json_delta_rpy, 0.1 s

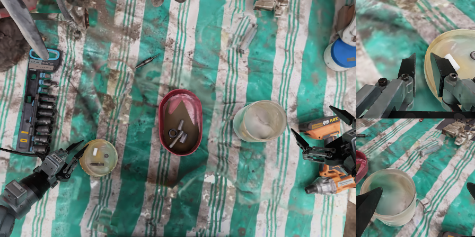R 359 -309 217, 69 36 -63, 50 -86 6, 101. L 298 265 22, 62 -51 -60, -64 -77 0, 18. Camera 299 1 856, 9 -1 -100, 0 -100 1

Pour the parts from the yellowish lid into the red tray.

{"right": {"grip": 1.00}, "left": {"position": {"x": 0.2, "y": 0.2, "z": -1.3}, "grip": 0.16}}
